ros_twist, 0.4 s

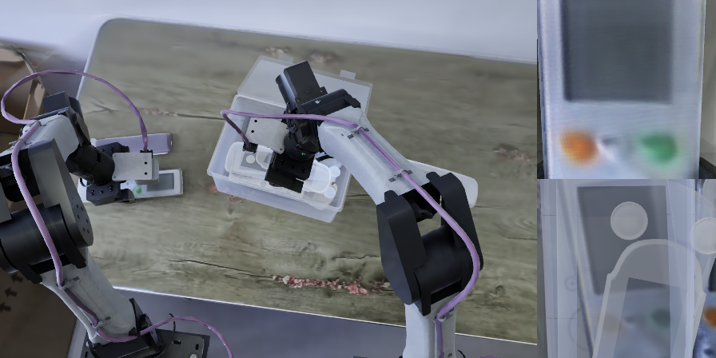R 358 40 77, 5 32 -95, 99 -13 1, 83. L 293 326 18, 6 -30 -95, -97 -22 1, 52. Camera -13 15 949, 36 5 -93, 13 -99 0

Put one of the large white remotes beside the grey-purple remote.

right_twist: {linear: {x: -0.003, y: 0.002, z: -0.001}, angular: {x: -0.01, y: 0.00, z: -0.01}}
right_gripper: {position: 0.083}
left_twist: {linear: {x: 0.001, y: -0.003, z: 0.000}, angular: {x: 0.00, y: 0.00, z: -0.02}}
left_gripper: {position: 0.037}
